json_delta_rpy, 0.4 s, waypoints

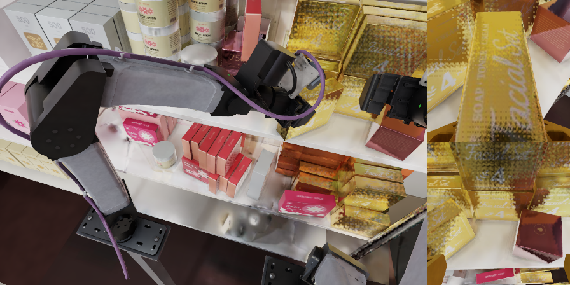R 275 -269 204, 85 -2 -53, -2 -100 1, 93. L 334 -119 91, 58 -65 -49, -74 -67 0, 42. Camera -140 -46 498, 59 18 -78, 29 -96 0

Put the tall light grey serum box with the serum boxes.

{"right": {"position": {"x": 0.0, "y": 0.0, "z": 0.2}}, "left": {"position": {"x": -13.4, "y": 14.2, "z": 12.2}, "rotation": {"roll": 0.3, "pitch": 0.4, "yaw": 0.0}, "grip": 0.92}}
